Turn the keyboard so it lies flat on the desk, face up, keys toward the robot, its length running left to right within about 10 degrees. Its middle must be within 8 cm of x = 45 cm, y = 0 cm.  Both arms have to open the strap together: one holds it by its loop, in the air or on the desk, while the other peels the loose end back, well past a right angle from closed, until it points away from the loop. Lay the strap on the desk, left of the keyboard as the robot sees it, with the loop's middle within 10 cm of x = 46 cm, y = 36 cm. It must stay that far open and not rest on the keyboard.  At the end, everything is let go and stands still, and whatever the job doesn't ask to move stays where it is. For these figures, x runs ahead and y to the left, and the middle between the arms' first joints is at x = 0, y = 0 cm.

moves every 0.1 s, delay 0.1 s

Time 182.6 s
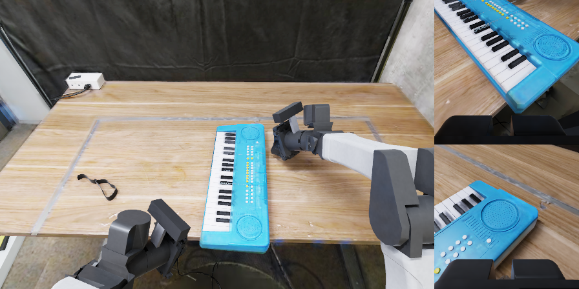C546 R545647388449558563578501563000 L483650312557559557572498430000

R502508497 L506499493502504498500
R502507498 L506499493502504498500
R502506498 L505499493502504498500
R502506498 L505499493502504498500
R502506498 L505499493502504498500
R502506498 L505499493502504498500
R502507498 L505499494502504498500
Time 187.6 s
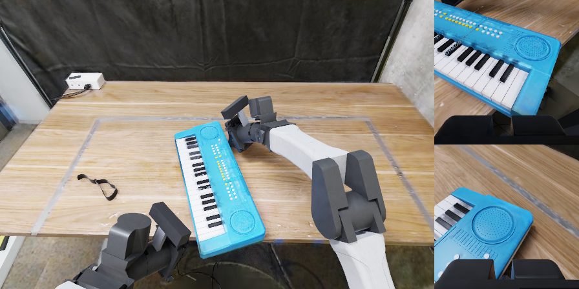C546 R510649397440557555565496576000 L484649310560558556569498428000

R462503480494491503500
R463502480494491503500
R466502481495492503500
R468502481495492503500
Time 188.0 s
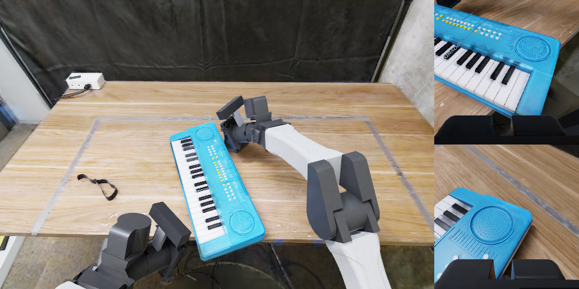C546 R507649397438558554564496577000 L484649310560558556569498428000

R470502482495493503500
R472502482495493502500
R472502483495493502500
R472502483495493502500
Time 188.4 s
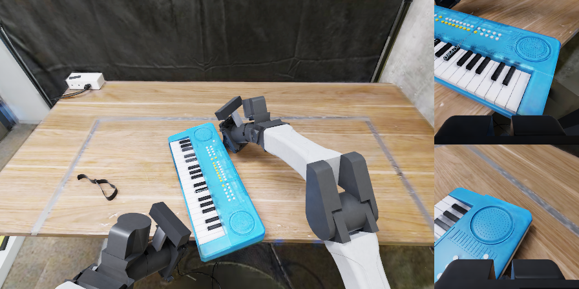C546 R506649397438558553563496578000 L484649310560558556569498428000

R472502482495493503500
R473502483496494503500
R473502483496494503500
R472502482496493503500
R472502483496493503500
R473502482496494503500
R472502483496493503500
R472502483496493503500
R472502482496493503500
R472502483496493503500
R473502483496494503500
R472502483496493503500
R486497486497495502500 L503498504501500500500
R500493490498497501500 L506496508501499499500
R513489493498499500500 L509495511502499499500
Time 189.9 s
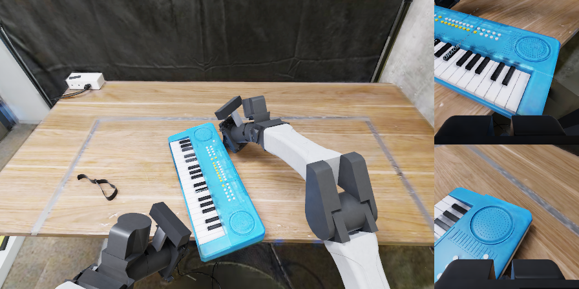C546 R506649397438558553563497578000 L485649310560558555569498427000

R522476493498504500500 L512494514502498499500
R527459494498508500500 L514491517503497499500
R533445497499512499500 L515488519504497499500
R534435497499516499500 L515488520504496499500
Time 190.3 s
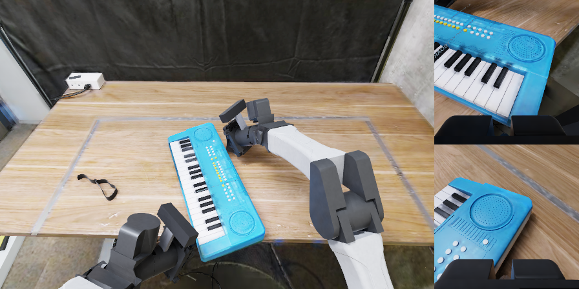C546 R510650394439561551564500577000 L488651310561559553567497426000

R532432493499518498500 L516489520504496499500
R529435489498518498500 L517489520504496499500
R531449479497517498500 L519487520504496498500
R536463471496516498500 L520485520504496498500
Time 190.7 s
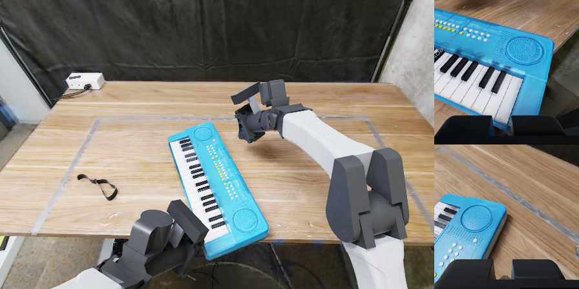C546 R519635394447561559574499567000 L492651312560560553568498426000

R541474465494516498500 L521484520504497498500
R542475467496516499540 L524484520505497497500
R541473469498515499540 L527485520506497496500
R538470470500514499540 L529487519506496496500
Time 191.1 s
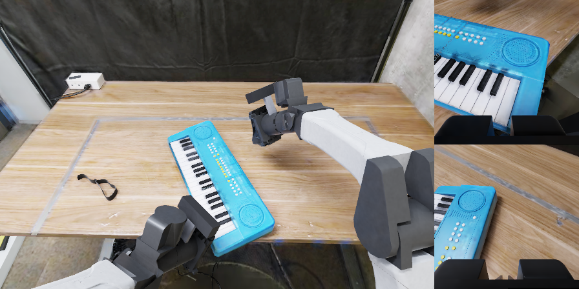C546 R529632385456567560581501558007 L497650314560560554568498427000

R500500500500500500531 L500500500500500500500
R500500500500500500513 L500500500
R496502503500499500508 L491499495
R499500495 L485499495
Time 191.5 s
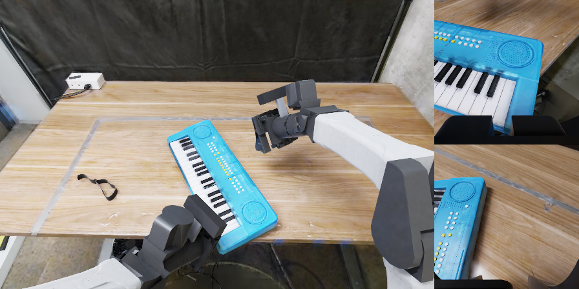C546 R536632381461569561585502552061 L500649314560559554567499426000

R497494496 L489497498
R496494497 L492497501
R496494497 L495500500
R496494497 L496501500
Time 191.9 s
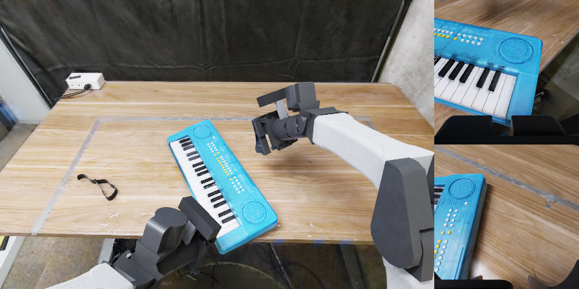C546 R536633380461569561585503552061 L498649313561558554567498426000

R497494497 L495500500
R496494497 L495500500
R508490487500503500500 L494490500497502504500
R520486478499507500500 L493480499495505507500
R529480470499509499500 L493470500494507509500
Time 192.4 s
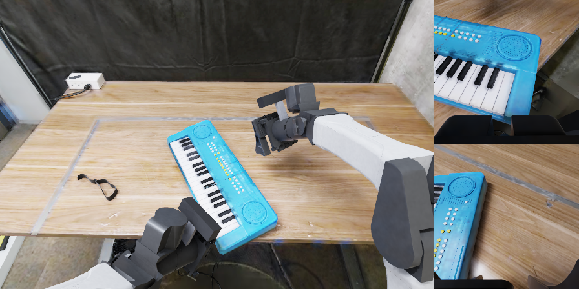C546 R537634378461571559585503552061 L497649312560561552566498425000

R525470481502509499500 L495472502497506507500
R529463484504511499500 L495478499495506508540
R531465480503512499500 L493486494492506511540
R535472471500513499500 L495483495490507513540
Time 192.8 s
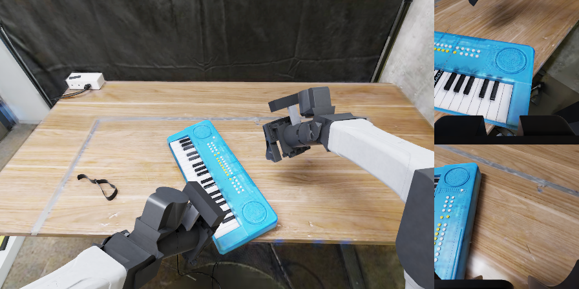C546 R544631371466572561589503546061 L498639313560565547561500421018

R528478478500511499500 L496485498493506510529
R529478477499511499500 L500490498492506510512
R530479474499511499500 L502497496491507511507
R534479466497513499500 L506496499490508513500
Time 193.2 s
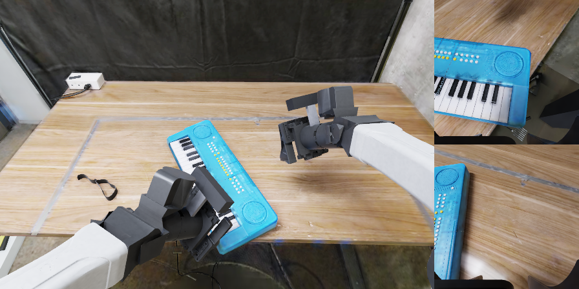C546 R552626366471571564592503539061 L498633314558570542557501418059

R528480472498511499500 L505494500493507510500
R529479473499511498500 L505491501494506510500
R529482471499511498500 L504491501493507511500
R534484464497513498500 L508490503492508512500
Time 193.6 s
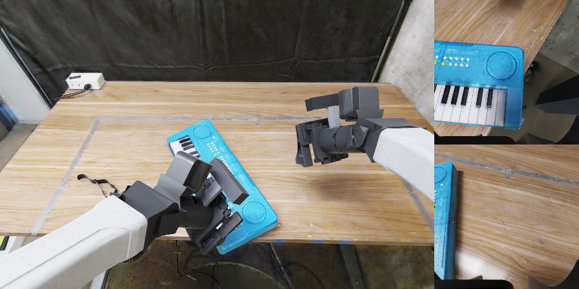C546 R560622360477572565595503530061 L501631315554578532551500414059

R528486471497511499500 L504493503494506510500
R529485472498511499500 L498497499496503507500
R529486470498511499500 L493501496497501506500
R534488463496513499500 L493502498498500505500
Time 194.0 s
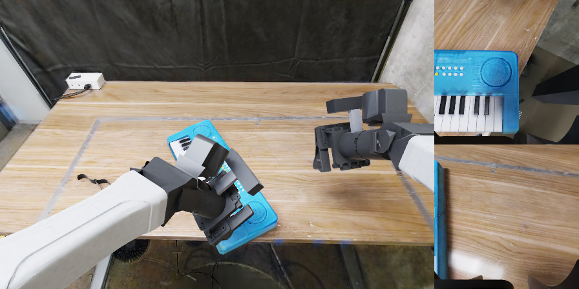C546 R570619351485574566598502520061 L505628316551583523545498411059

R527488470497511499500 L496500501500500504500
R526487470498511498500 L497499503
R527489468497511498500 L498499504
R530490463496512499500 L498499504
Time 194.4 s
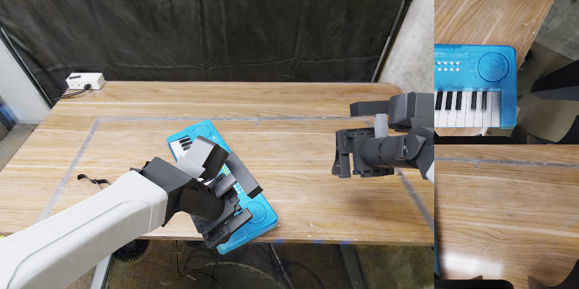C546 R579616344492575566599502510061 L504629315549584522544497410059

R527490469497510499500 L498499504
R522490472498508499500 L498499504
R517492475497507499500 L498498504
R515494475497506499500 L498499504
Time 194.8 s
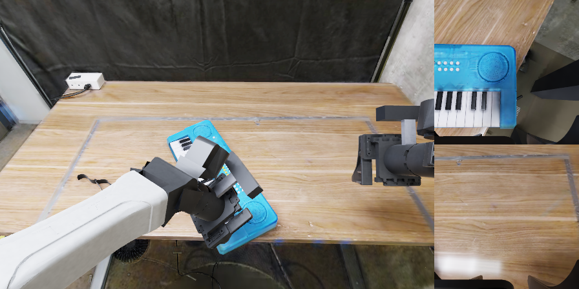C546 R588614337499576565600502500061 L504629315549584522544497410059

R514493477498505498500 L499498504
R511493480498504498500 L499498504
R509493482498504498500 L500498504
R508493484499504499500 L500498504
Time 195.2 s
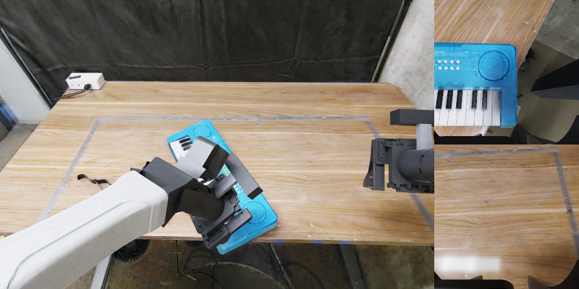C546 R592614333502577564600501495061 L503629314548585522544498410059

R508493485499504499500 L500498505
R508492485499503498500 L500498505
R507492485499503498500 L500498505
R505493486 L500498504
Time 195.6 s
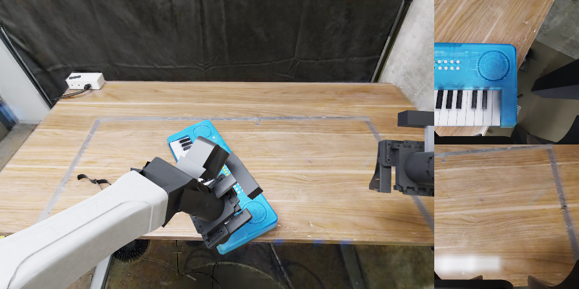C546 R594613331504578563600501493061 L503629314548585522544498410059

R503493488 L500498505
R502493490 L500498504
R501494491 L499499503
R502495491 L499499503
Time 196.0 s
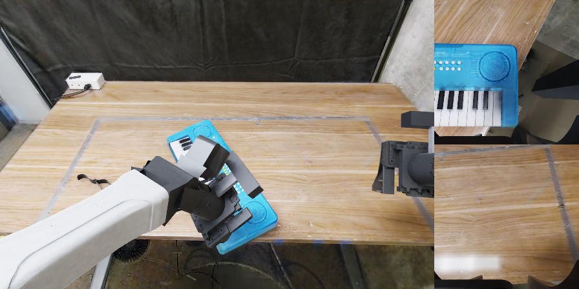C546 R595613330504578563600501492061 L503629315548585522544498410059

R501495491 L499499502
R501495491 L499499502
R501495491 L499499502
R501494492 L499499503
R501494492 L499499502
R502495493 L500499502
R502496494 L500499502
R502497494 L500499502
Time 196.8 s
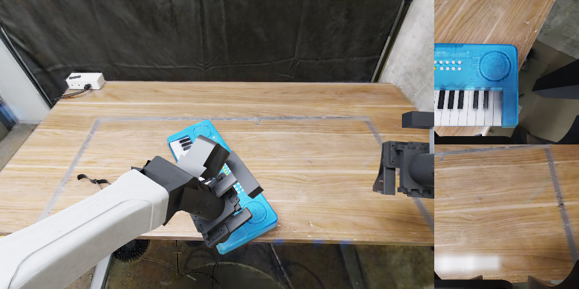C546 R595613329504578563600501492061 L503629315548585522544499410059

R502497494 L500499502
R502497494 L500499502
R502497494 L500499502
R501496494
R501497495
R500498497
